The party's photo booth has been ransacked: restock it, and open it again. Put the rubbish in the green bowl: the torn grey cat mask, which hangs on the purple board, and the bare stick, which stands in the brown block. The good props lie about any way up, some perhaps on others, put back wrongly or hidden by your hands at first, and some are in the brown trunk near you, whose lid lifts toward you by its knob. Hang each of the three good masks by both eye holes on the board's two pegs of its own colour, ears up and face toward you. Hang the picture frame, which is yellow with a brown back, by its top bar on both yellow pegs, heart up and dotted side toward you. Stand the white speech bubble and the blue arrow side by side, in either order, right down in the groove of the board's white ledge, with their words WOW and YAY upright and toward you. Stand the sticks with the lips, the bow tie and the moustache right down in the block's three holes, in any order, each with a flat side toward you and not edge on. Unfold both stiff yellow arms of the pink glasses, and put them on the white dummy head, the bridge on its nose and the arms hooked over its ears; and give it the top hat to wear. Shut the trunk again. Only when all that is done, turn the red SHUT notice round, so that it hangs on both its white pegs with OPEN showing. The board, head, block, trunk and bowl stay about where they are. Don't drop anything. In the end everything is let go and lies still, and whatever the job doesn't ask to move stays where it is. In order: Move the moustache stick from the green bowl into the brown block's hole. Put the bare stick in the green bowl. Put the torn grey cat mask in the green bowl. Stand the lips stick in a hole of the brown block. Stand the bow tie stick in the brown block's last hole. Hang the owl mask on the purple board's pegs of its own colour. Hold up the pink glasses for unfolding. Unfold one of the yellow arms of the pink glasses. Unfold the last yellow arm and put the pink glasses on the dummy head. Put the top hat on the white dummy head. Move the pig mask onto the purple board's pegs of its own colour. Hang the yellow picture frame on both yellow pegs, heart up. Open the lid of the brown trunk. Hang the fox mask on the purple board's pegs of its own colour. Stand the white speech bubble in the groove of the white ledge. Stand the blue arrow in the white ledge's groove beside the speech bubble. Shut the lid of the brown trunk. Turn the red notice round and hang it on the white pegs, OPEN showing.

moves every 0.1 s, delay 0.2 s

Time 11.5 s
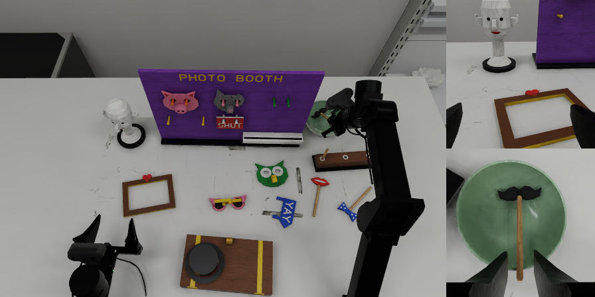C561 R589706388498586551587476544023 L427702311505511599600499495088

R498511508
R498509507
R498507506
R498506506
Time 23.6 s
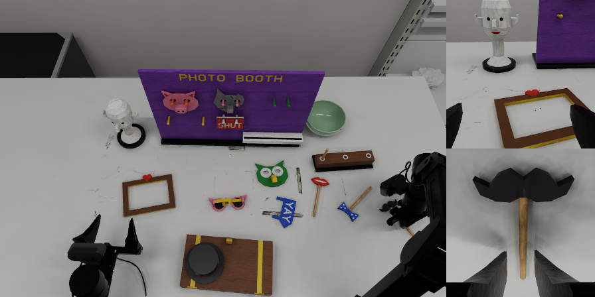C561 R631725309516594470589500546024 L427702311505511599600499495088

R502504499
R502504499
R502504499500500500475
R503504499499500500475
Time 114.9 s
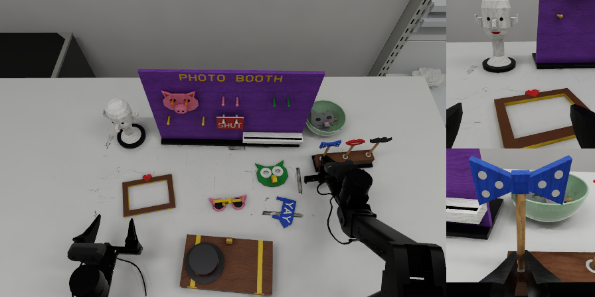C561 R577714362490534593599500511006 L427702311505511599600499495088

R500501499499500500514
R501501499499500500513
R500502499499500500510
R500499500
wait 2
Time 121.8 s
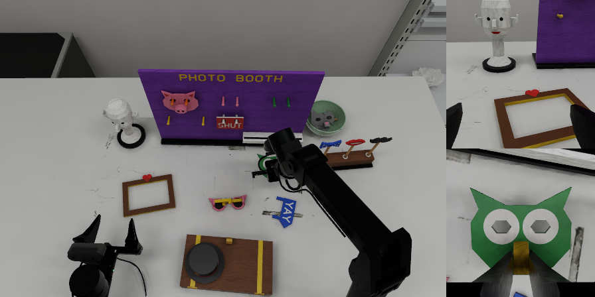C561 R539712348496592538599498515014 L427702311505511599600499495088

R495454521545500503490
R496451521545501504490
R496449520545504506490
R497447518545505507490
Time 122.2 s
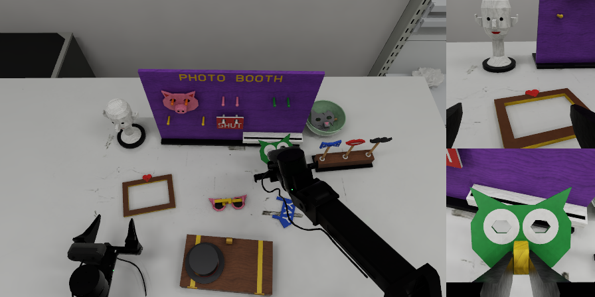C561 R539701353492563577598491517014 L427702311505511599600499495088

R498446517544507509490
R499447516542508510490
R499455516534507509490
R499463516527506508490
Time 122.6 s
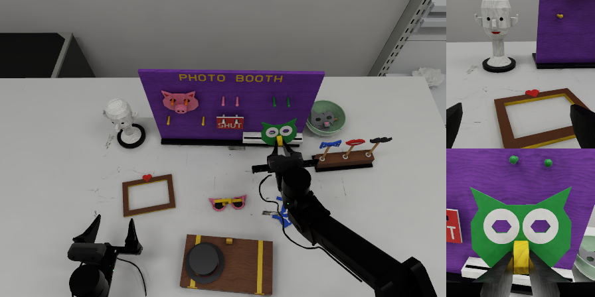C561 R538685361497509600600492504014 L427702311505511599600499495088

R499474515516503505490
R500482512509501503490
R500488507504500501490
R499493503
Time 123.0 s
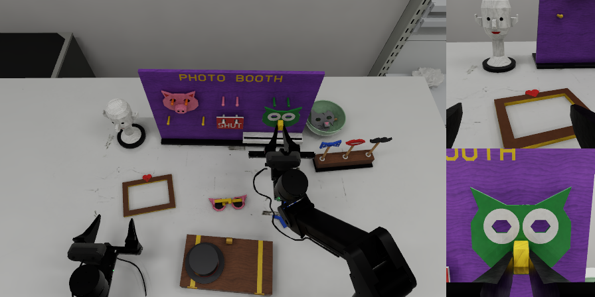C561 R538676368504482598600499496014 L427702311505511599600499495088

R498494500
R498494500
R498494500
R497495500
R498495500
R498496500
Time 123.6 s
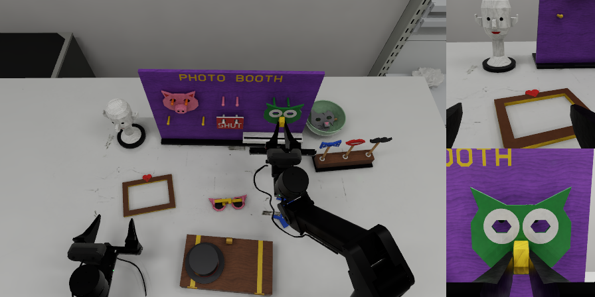C561 R539675369505481598600499495014 L427702311505511599600499495088

R499497500
hold
hold
hold
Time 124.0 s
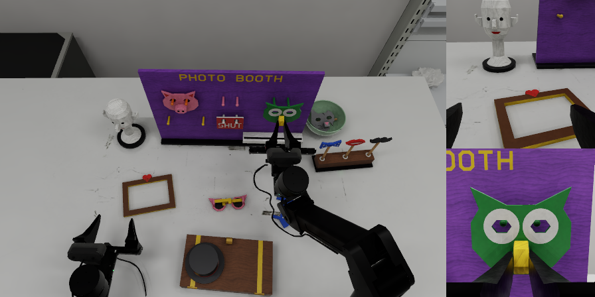C561 R538674369504480598600500496014 L427702311505511599600499495088

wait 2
R500501500
hold
R499501503
R499502505501500499490
R500503509
R501503512
R502502513
R501503513
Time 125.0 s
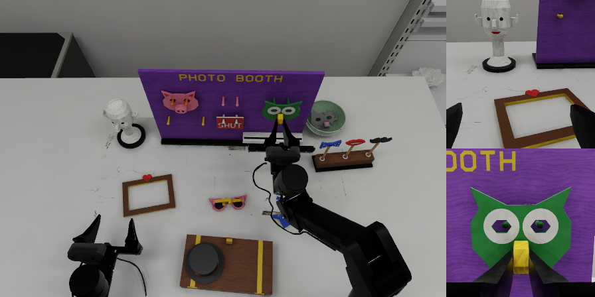C561 R538674371503478598600499496014 L427702311505511599600499495088

R501504511
R502502508
R501503507
R501503508
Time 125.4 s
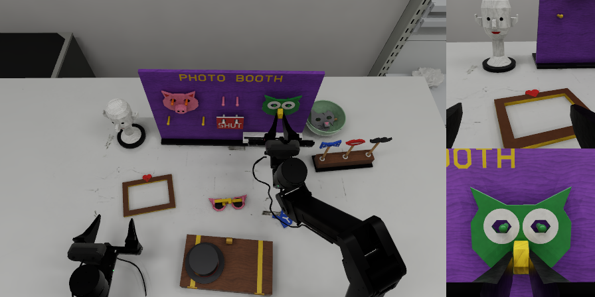C561 R538674375504478598600499496014 L427702311505511599600499495088

R501504509
R501504507
R501505505
R501505503
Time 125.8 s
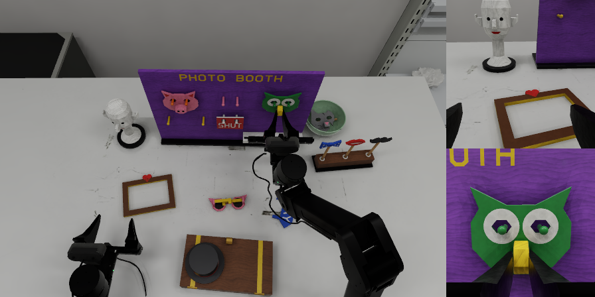C561 R538674377503478597600499496014 L427702311505511599600499495088

R501505502
R501504502
R502504502
R501503501
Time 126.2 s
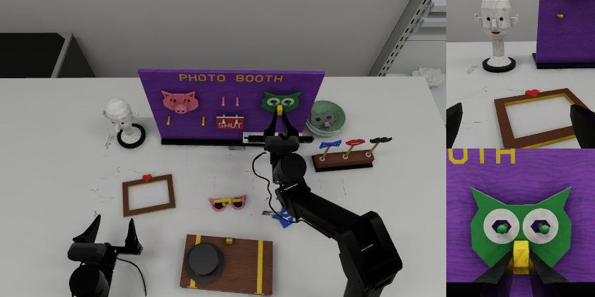C561 R538674378503478598600499496014 L427702311505511599600499495088

hold
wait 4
R500500500500500500514
R500500500500500500513
R500500500500500500511
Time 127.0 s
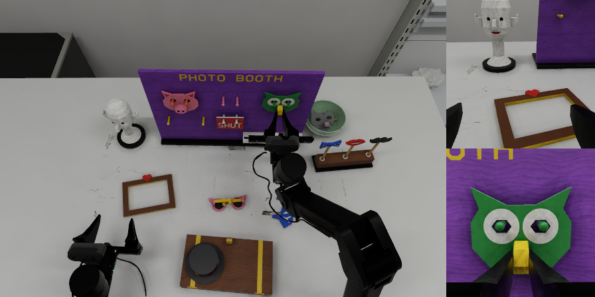C561 R538675378504478598600499496014 L427702311505511599600499495088

hold
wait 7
R500501496
R500502492
R499505483499499501500
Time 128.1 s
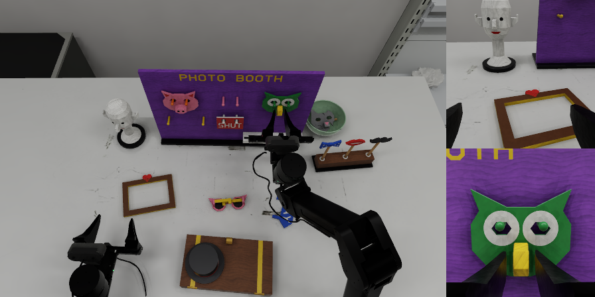C561 R538675378504478598600499496025 L427702311505511599600499495088

R498506476498499501500
R495510472494496506500
R493514472489493509500
R489520474482489515500
